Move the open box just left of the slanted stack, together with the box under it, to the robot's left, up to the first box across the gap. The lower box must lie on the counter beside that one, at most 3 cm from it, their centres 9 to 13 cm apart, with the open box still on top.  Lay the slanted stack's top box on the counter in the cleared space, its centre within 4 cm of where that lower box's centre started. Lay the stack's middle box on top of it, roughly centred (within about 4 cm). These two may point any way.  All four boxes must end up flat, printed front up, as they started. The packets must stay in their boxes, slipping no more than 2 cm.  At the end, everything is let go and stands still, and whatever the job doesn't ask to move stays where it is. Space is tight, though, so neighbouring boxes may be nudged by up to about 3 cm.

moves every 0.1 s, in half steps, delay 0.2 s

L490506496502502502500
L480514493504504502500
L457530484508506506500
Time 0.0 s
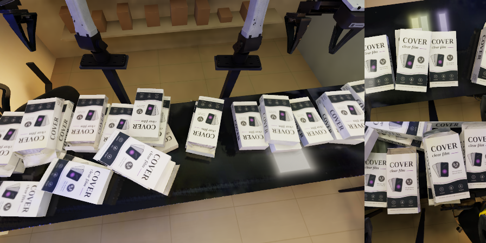C563 R400571330503588453400502498098 L577571332501589454400500499098

L441544478512508508500
L449542478512506508500
L449542476512504510500
L445542474510504510500
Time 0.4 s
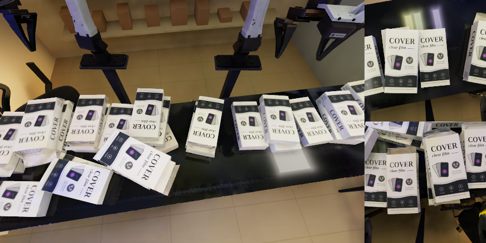C563 R400571330503588453400502498098 L570575330495590457400497505098

L431550474512506512500
L447540478510504510500
L447540478510504510500
L441540476510506512500
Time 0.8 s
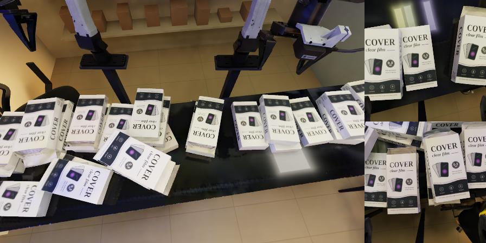C563 R400571330503588453400502498098 L561582327490592463401493510098

L425548473514510514500
L441540480512506512500
L441542480512506514500
L437542482512506514500
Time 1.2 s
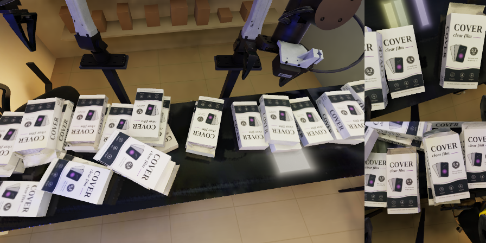C563 R400571330503588453400502498098 L552588323485594469402489514098

L423548477513510516500
L437542484514508512500
L439542484514506512500
L437542484514506514500
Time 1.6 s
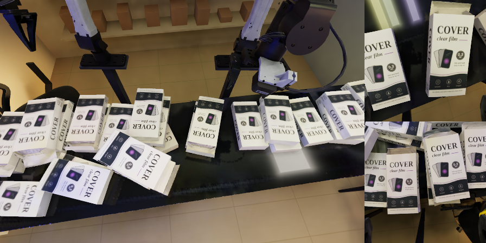C563 R400571330503588453400502498098 L542595319479594474403484518098

L427548479513510516500
L445536484512508512500
L452536486508506512500
L460532489506504510500
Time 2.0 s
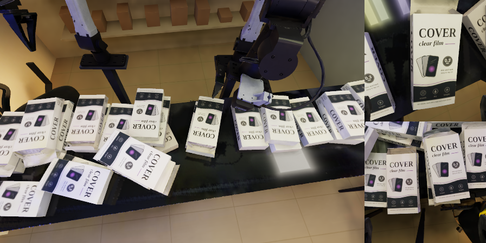C563 R400571330503588453400502498098 L533602316474595482405478521098

L458536491506504510500
L466540497510504508500
L476540501510502506500
L484534503508502506500
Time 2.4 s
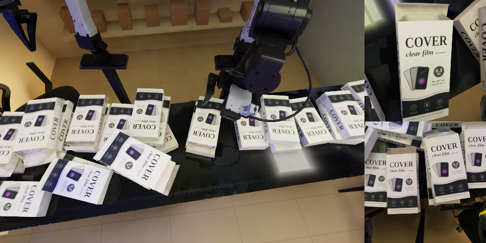C563 R400571330503588453400502498098 L528607314471594484406475523098

L486532508506502506500
L488530508506502504500
L488528508506502504500
L488522506506502504500
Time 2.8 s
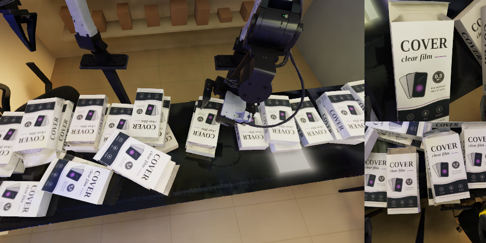C563 R400571330503588453400502498098 L527611313470594485406474523098

L490524508506500504500
L492526508508500504500
L492524510508500504500
L492518510506502504500
